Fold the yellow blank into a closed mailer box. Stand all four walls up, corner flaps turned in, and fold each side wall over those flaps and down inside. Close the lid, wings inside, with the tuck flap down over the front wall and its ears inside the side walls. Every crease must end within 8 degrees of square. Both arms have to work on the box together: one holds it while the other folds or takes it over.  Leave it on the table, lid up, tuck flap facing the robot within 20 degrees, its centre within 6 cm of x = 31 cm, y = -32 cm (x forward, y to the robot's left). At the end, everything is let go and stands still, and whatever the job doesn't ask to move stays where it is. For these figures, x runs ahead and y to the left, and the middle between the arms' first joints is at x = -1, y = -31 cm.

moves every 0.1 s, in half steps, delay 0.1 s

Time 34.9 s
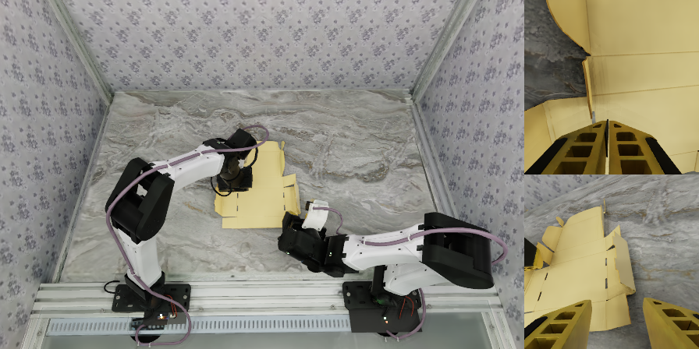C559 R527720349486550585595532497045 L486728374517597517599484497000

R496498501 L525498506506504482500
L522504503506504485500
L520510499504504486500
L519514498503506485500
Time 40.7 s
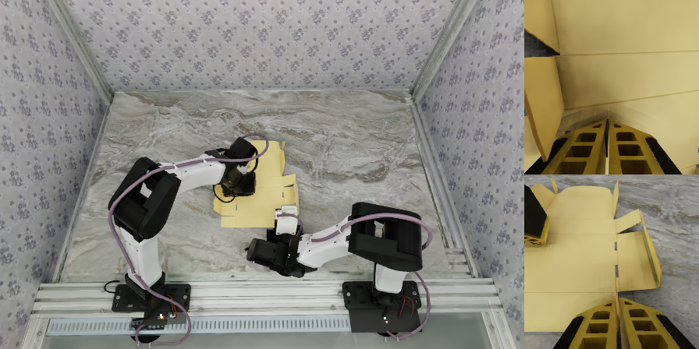C559 R518731350501551586600498500001 L491735374526595520597475494000

R506506495455496498500 L496504495
R506504495450496499500 L498504497
R506504495448496498500 L498504497
R506506495445496498500 L498504497
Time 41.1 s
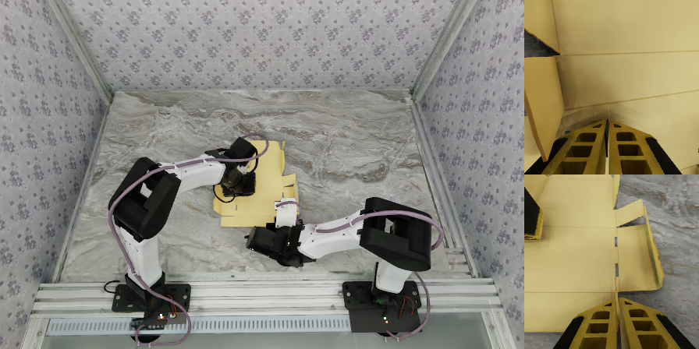C559 R518730351502564576600497500001 L491735374526595520597475494000

R508506494443496499500 L498504497
R508506494443496499500 L498504497
R508506491443496499500 L498504497
R508506491444496501500 L498504497
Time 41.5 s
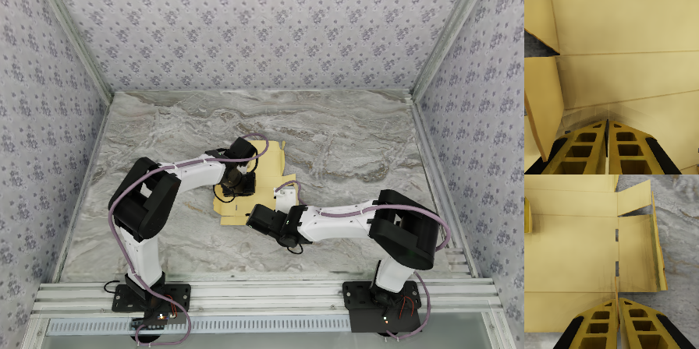C559 R517729352502582557600497501001 L491735374526595520597475494000

R508506491446496499500 L498504497
R505506491449494497500 L498504497
R504504489452494497500 L498504497
R506504488455494498500 L498504497
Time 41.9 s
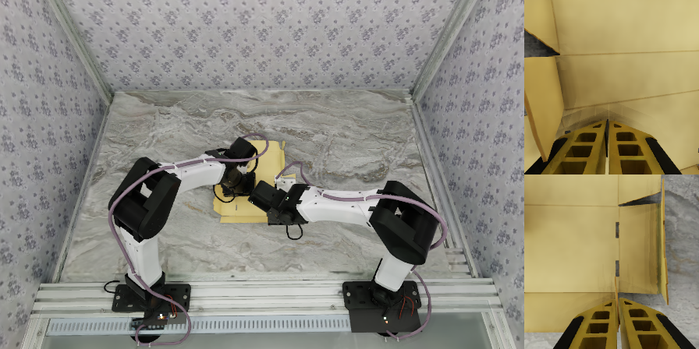C559 R518729354502592539600498501001 L491735374526595520597475494000

R506504488459496500500 L498504497
R504504486462496500500 L498504497
R506504485472496500500 L498504497
R505504483480496501500 L498504497
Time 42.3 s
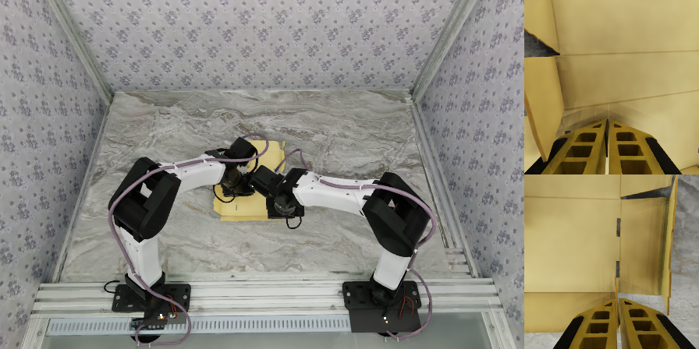C559 R518729355502597525600498502001 L491735374526595520597475494000

R506504482487496500500 L498504497
R506504482487496500500 L498504497
R506504482487496500500 L498504497
R506504482487496500500 L498504497
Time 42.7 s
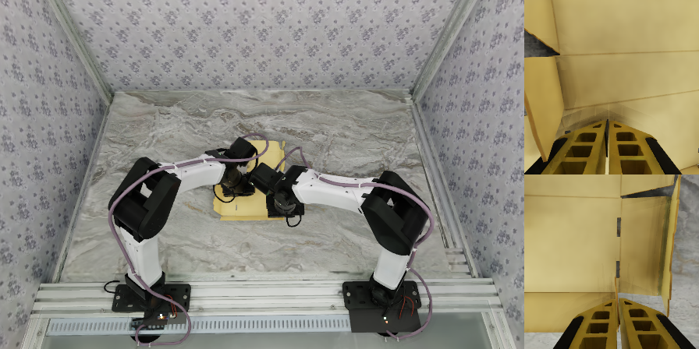C559 R518729355502597523600498502001 L491735374526595520597475494000

R506504482489496499524 L498504497
R506504482489496499524 L498504497
R508502491495500497517 L498504497
R507500502 L498504497
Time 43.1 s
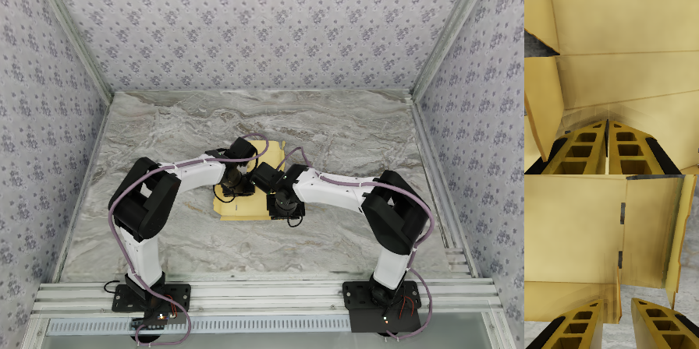C559 R517729352500599515600500504023 L491735374526595520597475494000

R505498509505502496500 L498504497
R504498512506504498500 L498504497
R503490510506504498500 L498504497
R501482507506502498500 L498504497
R501454502506502498500 L498504497
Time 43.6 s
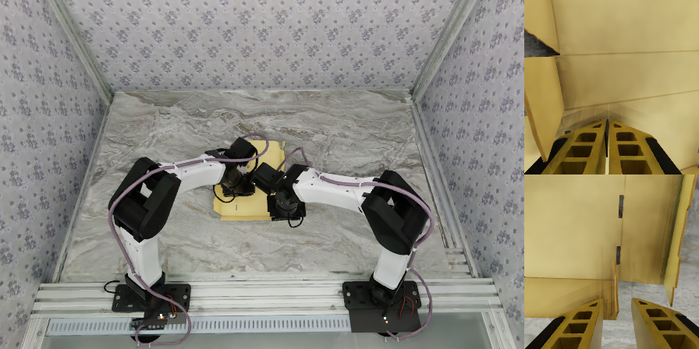C559 R518729351500599514600499504023 L491735374526595520597475494000

R500426500507502499500 L498504497
R499408496507502499500 L498504497
R528412500505502506506 L498504497
R558422505501502514506 L498504497
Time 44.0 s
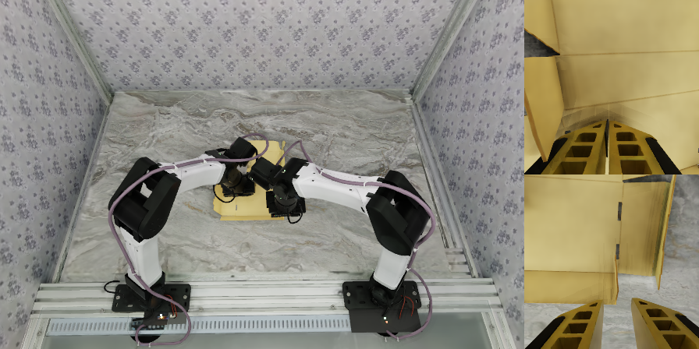C559 R518723351502599514600498505024 L491735374526595520597475494000

R584436510498502517500 L498504497
R572460504496500514500 L498504497
R566478506493494513506 L498490497
R560486514491492517506 L498478497
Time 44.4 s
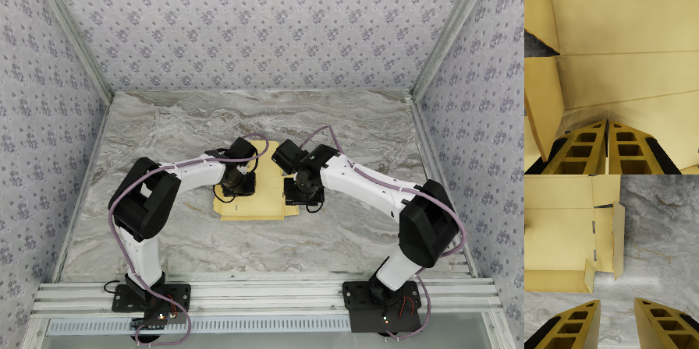C559 R529713355495599515600505501031 L491735374526595520597475494000

R570484527490492523500 L499464498
R553482522495492519500 L499464498
R534488529495488522506 L500464500
R520498541493486523506 L505464506
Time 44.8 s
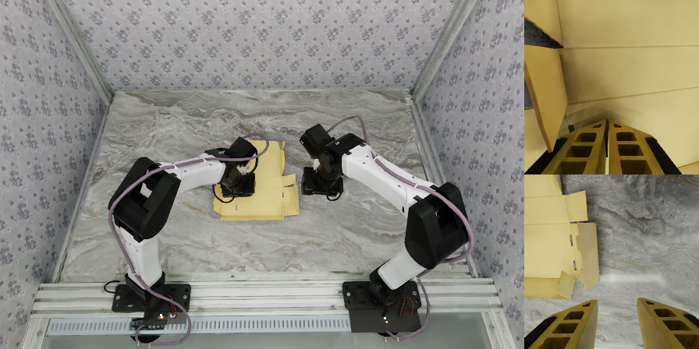C559 R539712361488599510599512500036 L490735373524596518597477495000

R518502562493488526500 L506464508505500496500
R509500554496490521500 L507464509506500495500
R478506553499488524506 L509464511506500495500
R455510556498490527506 L507466512506500495500
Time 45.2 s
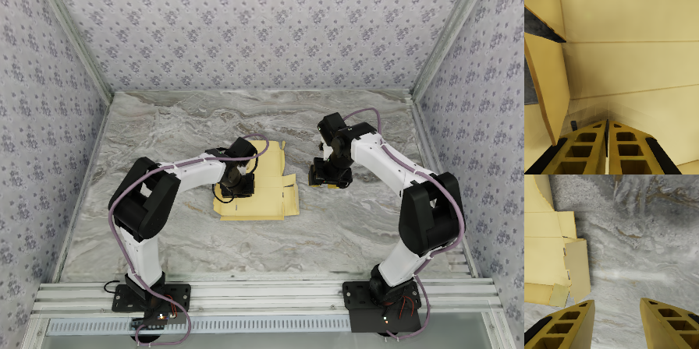C559 R544714368482598505598518500040 L489735372523596517597478495000

R442518574498492530500 L511466514508500494500
R454514564501496524500 L510470513508500494500
R449510555504496525506 L513476507515500496500
R443502550507498525506 L514484502519498498500
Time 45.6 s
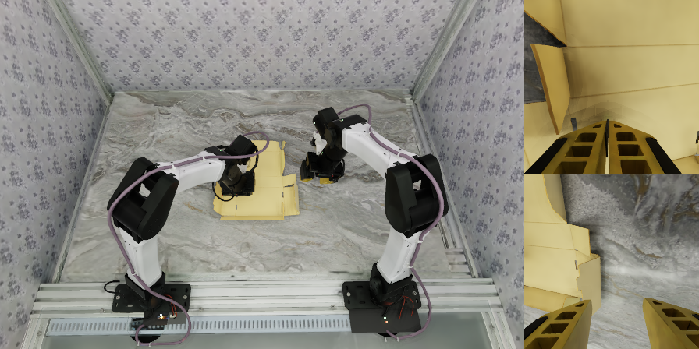C559 R539718375474597498597526501045 L490732373524596518597477495000

R439504551507498525500 L513496494518498501500
R442506549506498523500 L506508495518498504500
R447504542506498521500 L499516498517496505500
R449498538506500521500 L497514505515496506500
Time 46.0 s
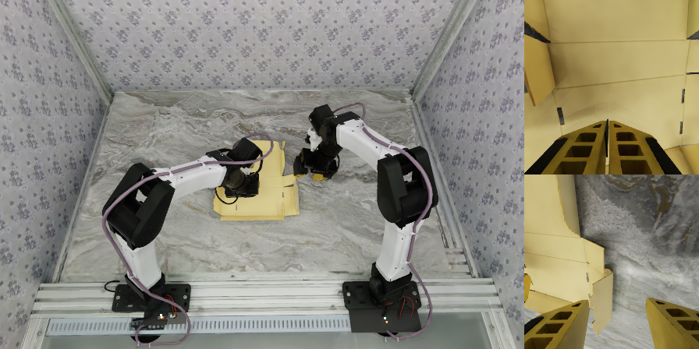C559 R534721379468595496595532501049 L493729371525594523597477492000

R454496532506500518500 L496510508515494503500
R461492525507500515500 L501508507518496504500
R466492522508500514500 L503510500521496504500
R471490518507500512500 L506510498524496504500
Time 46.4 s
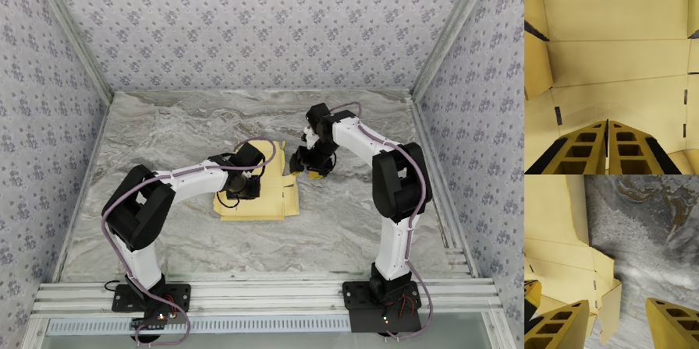C559 R532722382466594495594535501049 L494730370523593528597479492000

R471490518507500512500 L507510499527494504500
R474490518507500512500 L504508505525494503500
R474490518509500511500 L499506511520494502500
R477492516507500509500 L495504517516494500500
